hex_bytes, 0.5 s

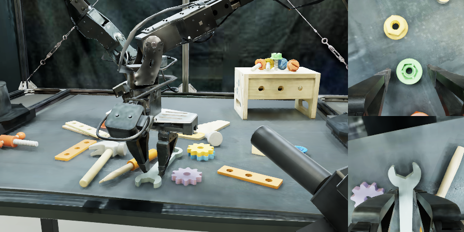R -36 256 552, 0 100 0, -94 0 34, 20. L -63 252 869, 44 86 -23, -46 0 -89, 46. Camera 270, 0 27 96, 100 0 0

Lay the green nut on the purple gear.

8098178027E580A7FC7398027FB7FE8017F8809FFF
